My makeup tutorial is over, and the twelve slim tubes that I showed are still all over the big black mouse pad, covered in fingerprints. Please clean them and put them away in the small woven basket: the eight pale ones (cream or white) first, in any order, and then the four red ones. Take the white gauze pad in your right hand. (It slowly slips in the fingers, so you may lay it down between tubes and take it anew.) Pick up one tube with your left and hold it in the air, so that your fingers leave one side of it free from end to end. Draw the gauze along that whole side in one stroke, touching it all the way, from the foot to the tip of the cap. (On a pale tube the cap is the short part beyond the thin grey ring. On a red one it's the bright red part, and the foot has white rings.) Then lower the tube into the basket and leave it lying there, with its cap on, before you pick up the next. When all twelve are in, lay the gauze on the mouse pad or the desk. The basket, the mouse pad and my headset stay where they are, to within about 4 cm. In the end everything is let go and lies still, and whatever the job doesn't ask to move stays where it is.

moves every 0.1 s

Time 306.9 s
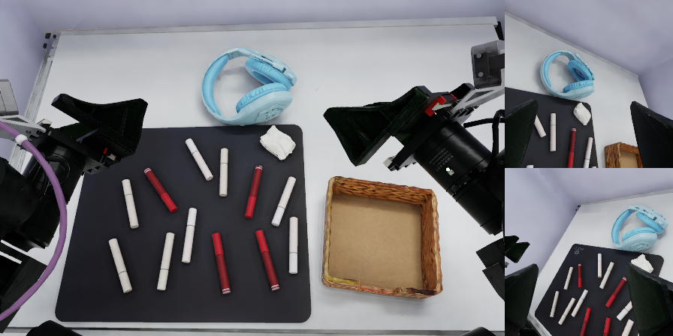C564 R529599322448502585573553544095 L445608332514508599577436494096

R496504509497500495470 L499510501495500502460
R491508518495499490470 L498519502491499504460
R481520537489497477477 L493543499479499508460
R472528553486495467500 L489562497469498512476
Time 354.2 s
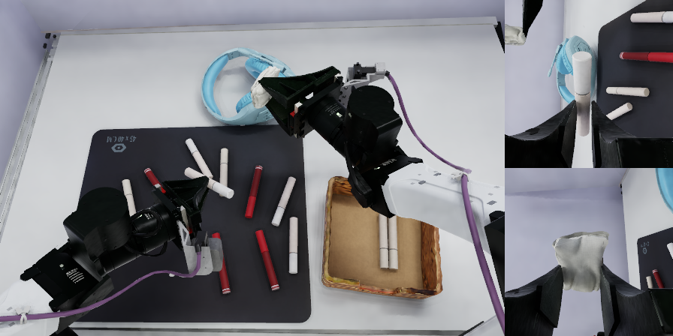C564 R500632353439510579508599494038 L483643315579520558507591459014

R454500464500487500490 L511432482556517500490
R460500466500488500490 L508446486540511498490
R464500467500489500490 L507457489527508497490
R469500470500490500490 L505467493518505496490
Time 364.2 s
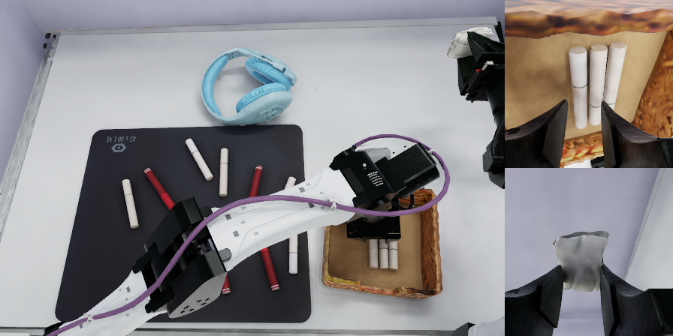C564 R591632374508511599503599489038 L549683308524595517597476493033

L503476501502501495500
L498453508504500492500
L492430516507499489500
L472420533509496489500
L453420550510494491500
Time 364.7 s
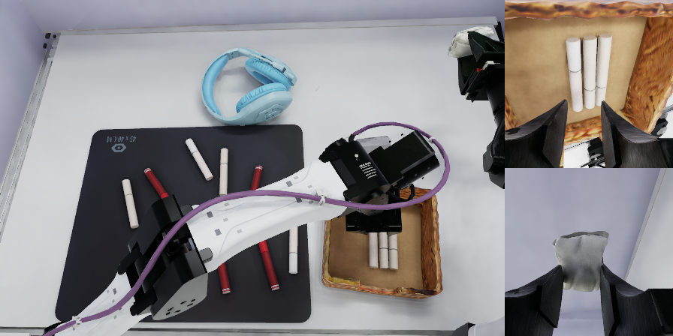C564 R591632374508511599503599489038 L546672311529593521596471493033

L431442561508491497500
L422464564507491502500
L416485555505492506500
L415493545504493508500
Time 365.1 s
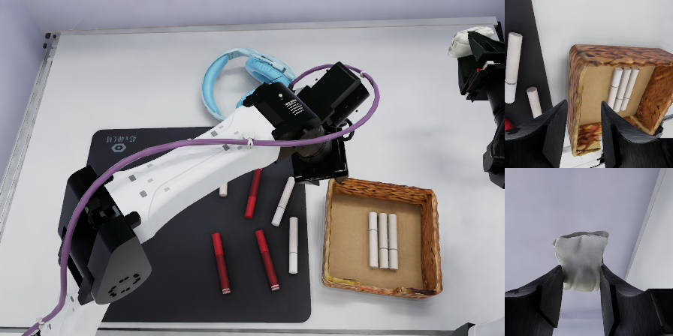C564 R591632374508511599503599489038 L522663330524593527596474504033

L413493536503494508500
L412489534504494507500
L410489528504493507500
L408493522503493508500
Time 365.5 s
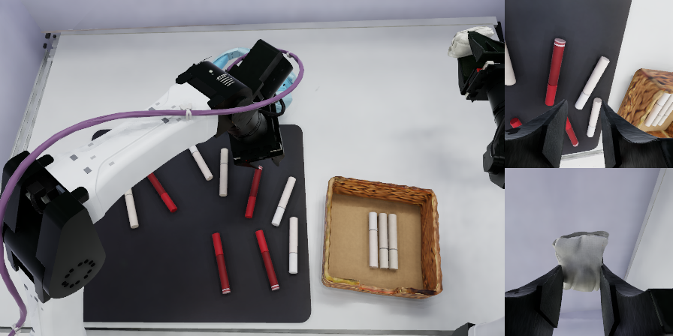C564 R591632374508511599503599489038 L494665339513595527598483514033

L407498513502493509500
L407502507500494509500
L407506498499494509500
L408507492499494509500
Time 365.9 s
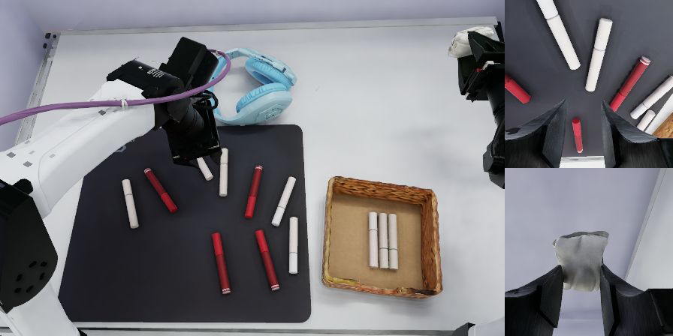C564 R591632374508511599503599489038 L464669339501597524597493524033

L410511483498494508500
L413514477497494508500
L422518472497494507500
L429523470496495507500
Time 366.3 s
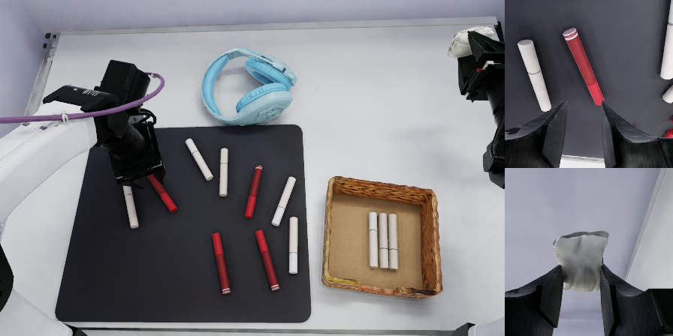C564 R591632374508511599503599489038 L437676330492598517594502534033

L451521476498498505500
L468518486500500504500
L485508497502501502500
L492500503503501501500
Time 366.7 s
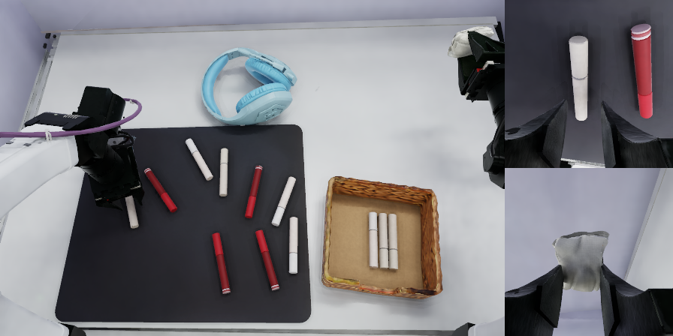C564 R591632374508511599503599489038 L428682324489599513593506535033

L494495505504501501500
L494495503
L494495501
L494495500
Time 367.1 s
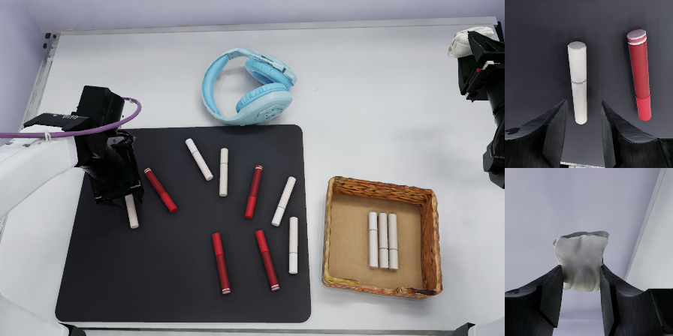C564 R591632374508511599503599489038 L427682325489598515594505535033

L495495500
L497497500
L498500499
L499501498
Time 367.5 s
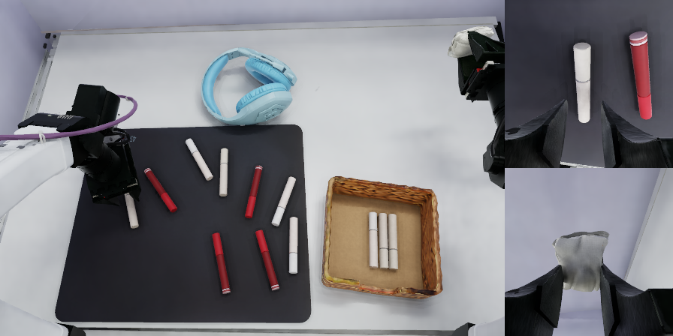C564 R591632374508511599503599489037 L426681326488598516594505535033

L500501498
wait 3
L501507499
L501514498
L501516499
L501515502
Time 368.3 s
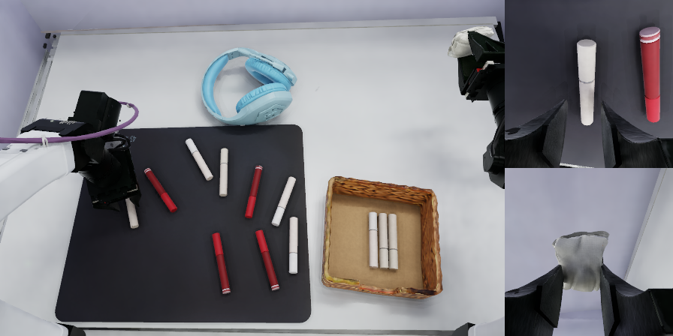C564 R591632374508511599503599489037 L426683324488598515594506535033

L502511505
L502508505
L502508504
L502507503
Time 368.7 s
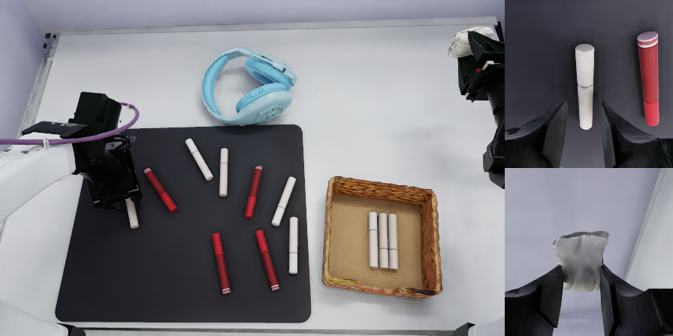C564 R591632374508511599503599489037 L426684325488598517594505535033

L502507502
L501507502
L501507501
L501505501
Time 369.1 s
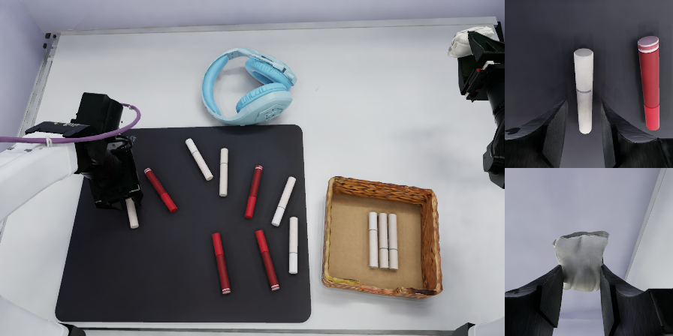C564 R591632374508511599503599489037 L426686325488598516594506535033

L501502501
hold
hold
hold
L501500500499500500466
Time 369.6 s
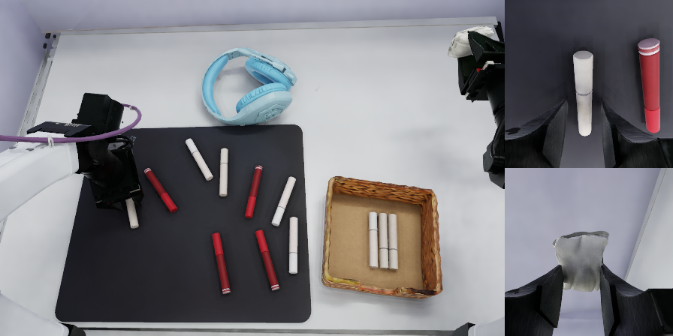C564 R591632374508511599503599489037 L426686325488598516594506535028

L501500500499500500466
L501500500500500500478
L501499500500500500487
L501499500500499500487
L500499500500499500487
hold
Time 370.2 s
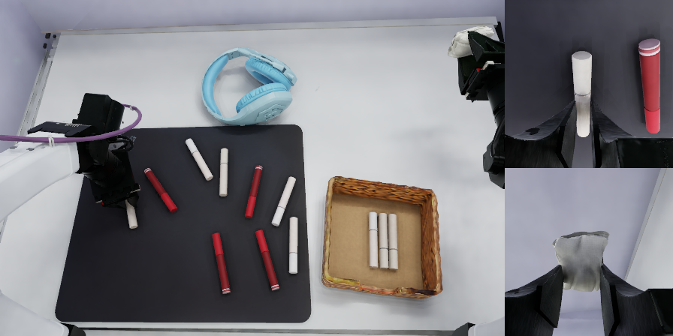C564 R591632374508511599503599489037 L426686325488598516593506535014

hold
L501488501501501500490
L502478502501503500490
R489501501500498500490 L513467508509520499490
R478501502500496501490 L524456515518536498490
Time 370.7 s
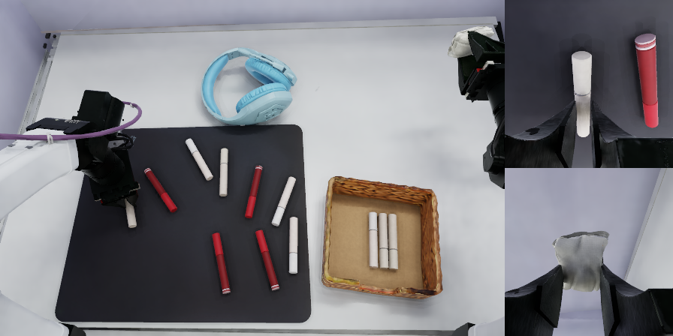C564 R591632374508511599503599489037 L427683325488598517595506530014

R451501503500490501490 L535455520528552498490
R427501502500484501490 L542457524535562499490
R409501499500480501490 L545465523539566502490
R405501494500479500490 L547470522541568505490
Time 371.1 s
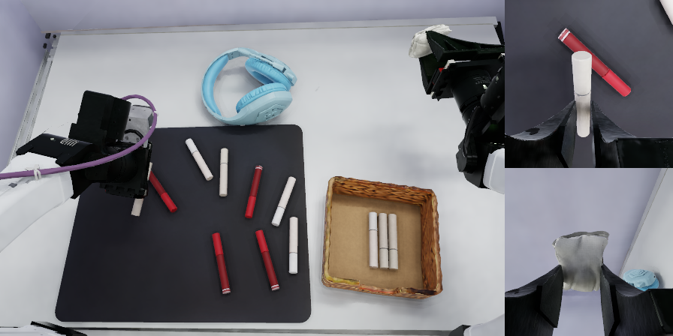C564 R570632375492511599504599490037 L441672330506590544598505479014

R407501488500479500490 L550466523546567507490
R409501484500480501490 L552458524551566508490
R410501478500480501490 L554449520556563509490
R410501473500479500490 L556443517560561510490
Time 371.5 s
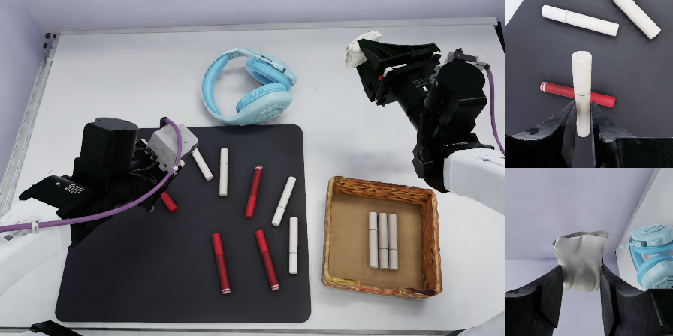C564 R541631371469510595506599491037 L457665332533570563569528433014

R414501468500480500490 L556436509564557511490
R418501465500480500490 L555431502567555511490
R424501462500481500490 L553426490571550511490
R429501461500482500490 L550420482573547510490
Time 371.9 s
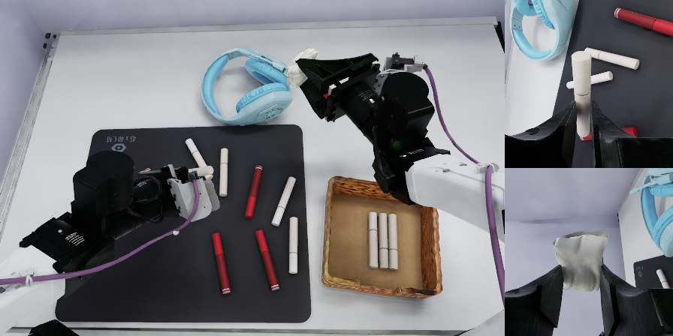C564 R515631362450510586508599493037 L472652327561541568527570434014

R436501460500484500490 L543422474571540508490
R440501460500484500490 L536424471567535505490
R447501460500486500490 L527433471558527503490
R452501461500487500490 L521440471551522501490
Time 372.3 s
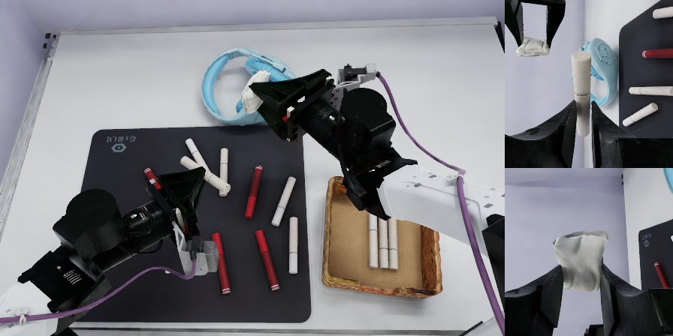C564 R496631350436510576509599494037 L482639316580513558506596472014

R458501463500488500490 L515452478538515499490
R462501465500489500490 L510463484527510498490
R467501468500490500490 L506472490518507497490
R471501470499491500490 L503478492513505497490
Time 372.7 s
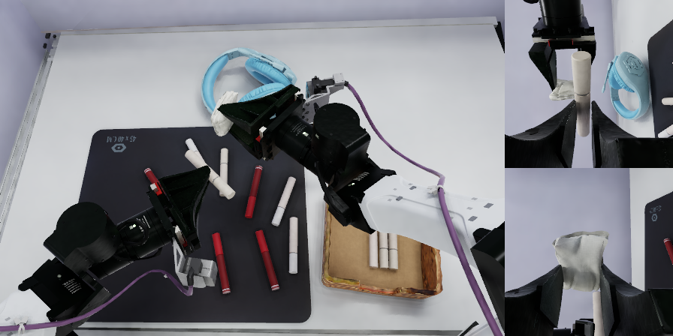C564 R485631340427510568509599495037 L485632312585502553503600491014

R475501473499492500490 L503482492510504497490
R478501475500493500490 L502484493509504498490
R483501480500494500490 L502486494507503498490
R486501484500496500490 L501489496505502498490
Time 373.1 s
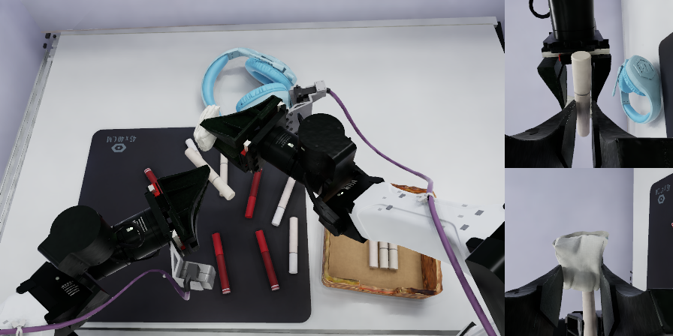C564 R479631334423510563510599496037 L485629311586497551505600497014

R489501487500497500490 L501495498503501499490
R490501487499497500490
R492501490
R494501492 L500502501
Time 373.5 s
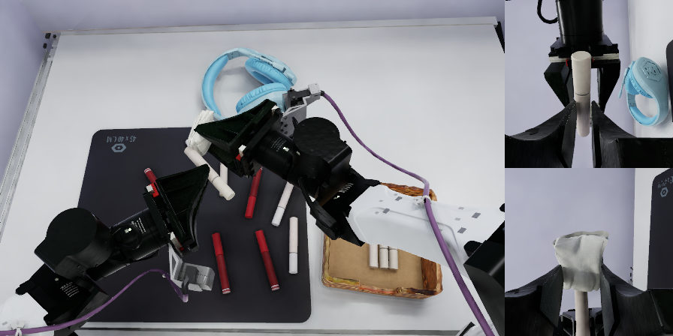C564 R477631332422510562510599496037 L485627310587495550506600500014

R495501494 L500502501
R495501494 L500503501
R496501494 L500503501
R496501494 L499502501
R496501495 L499502502
R497501496 L499502501
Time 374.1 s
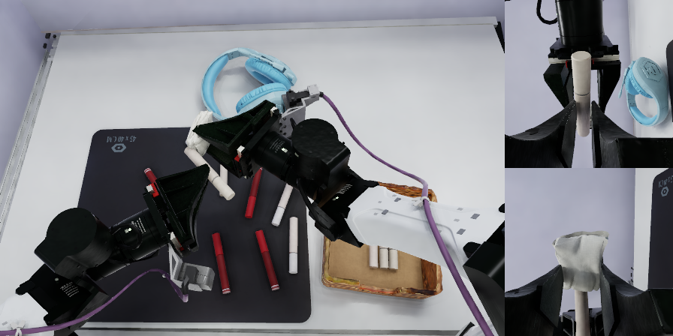C564 R476631332422510562509599496037 L485627310587495550506600500014

R498501496 L500502501
R498501496 L500502500
R498501496 L500502501
R499502497 L500502501
R499502497
R499502497
R499501497
R499501497
R499501497
R499501497
R499501497
R499501497
R499501497
R499500497
R499500498
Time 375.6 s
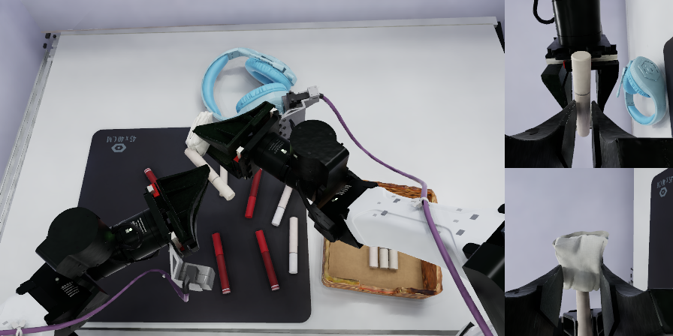C564 R476632332423511562510599495037 L485628310587496550505600499014

R499500498
R499500498
R504500491
R509499485
R517499478
R520498475 L500496500
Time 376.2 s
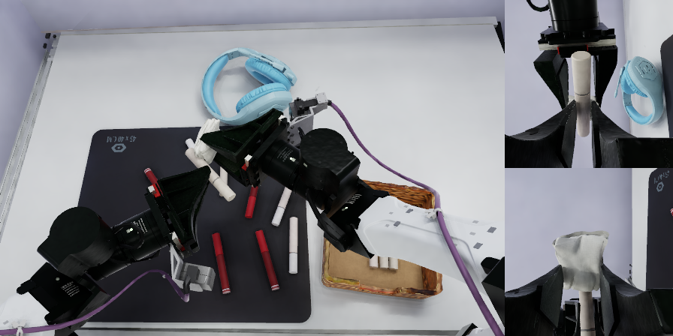C564 R480632328423511562510599495037 L485629310587497550504600498014

R521499473 L500495500
R521500473 L500496500
R521501474 L499496500
R521501472 L494496506501496499490
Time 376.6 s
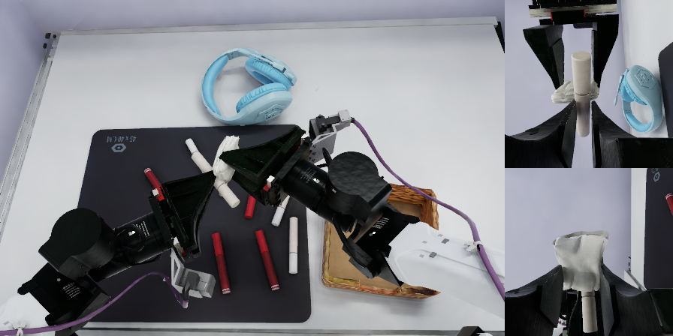C564 R488630319423510563509599496037 L487629308589497546504600498014

R521502472501498500490 L493496507501495499490
R521504474 L493496507501496499490
R520505475 L493496507501496499490
R520507476498498498490 L494496506501496499490
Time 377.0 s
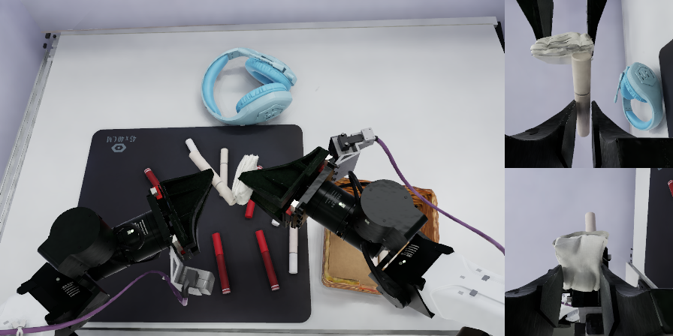C564 R494628309421506560507600499037 L486629310587497549504600498014

R520509487498500497490 L496496504501497499490
R523511505497507497490 L503496497
R532511541496518496490 L514496500491504497490
R541512568496526496490 L523496506481504494490
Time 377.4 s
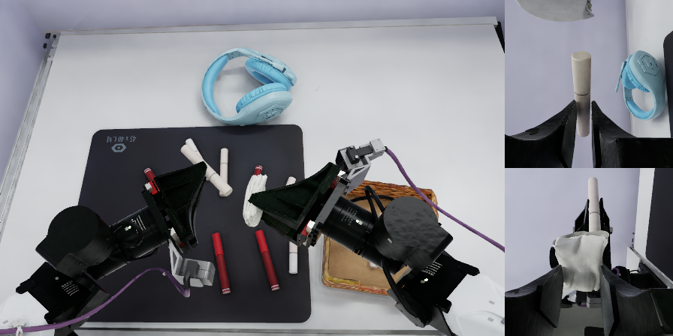C564 R499628305418506558506600499037 L485628313585497553506600497014

R551509589496532496490 L537497516464503491490
R555504597497534497490 L547503521450501489490
R559495597499533498490 L555514520437497488490
R564490596501533499490 L559523516427493488490
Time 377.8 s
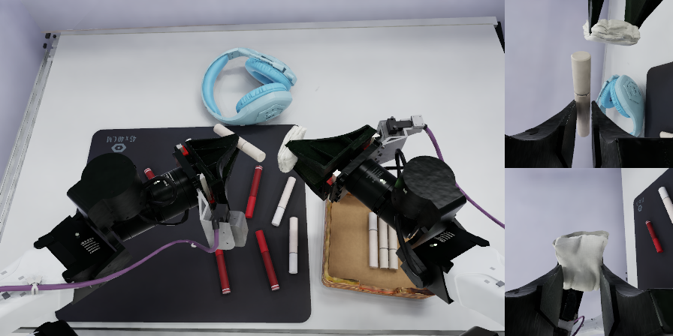C564 R514630327436511576508599493037 L499621322585506553518590460014

R571492591501532499490 L562533507422488490490
R575495587501532499490 L561538500419484492490
R581496582501531499490 L559544489419478494490
R585495578502531500490 L558547480419474496490
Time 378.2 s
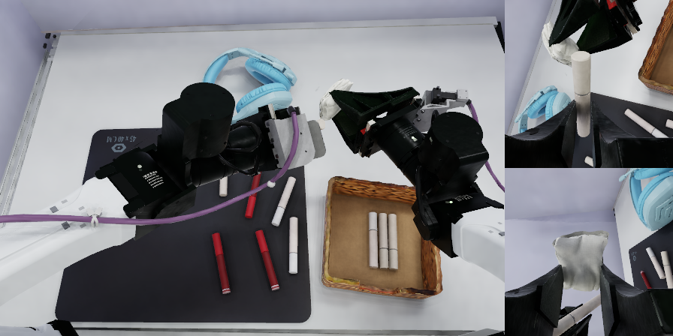C564 R533630348456513589507599489037 L520625331579533551535544417014

R591495573503531499490 L555551471421468499490
R594496568504530499490 L553552464423464502490
R596498561504529499490 L548558457428458505490
R597498555504528499490 L543561451431454509490
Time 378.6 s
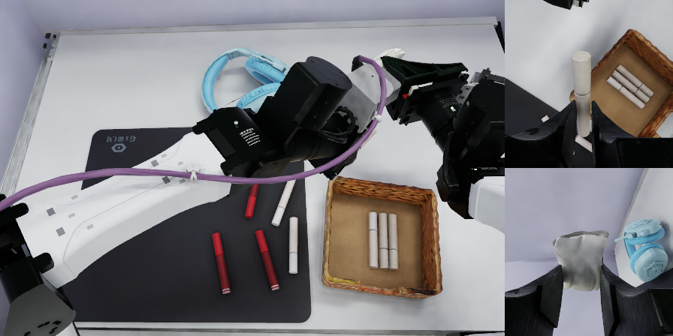C564 R556632364477513596504599488037 L539638328566562542562487423014

R586498544503525499490 L535571447437451513490
R575497535503522499490 L528577445442449517490
R563497527503519499490 L512582450453454520490
R558498524503518499490 L500582456462460522490
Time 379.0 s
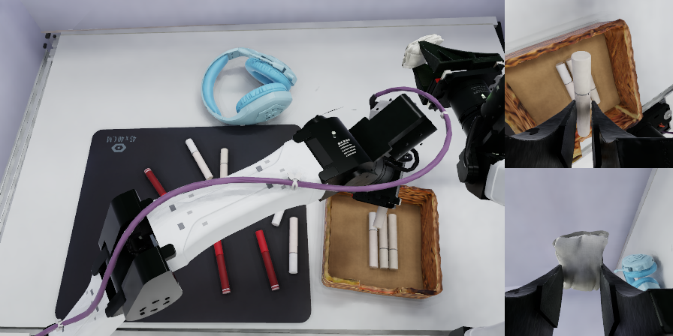C564 R571632371489513599503599488037 L551661316543586529589467467014

R549498520503515499490 L488572465473472521490
R540497517503513499490 L485558474481481518490
R533495514503512499490 L484539482488489514490
R530495513503511499490 L487525486492495511490
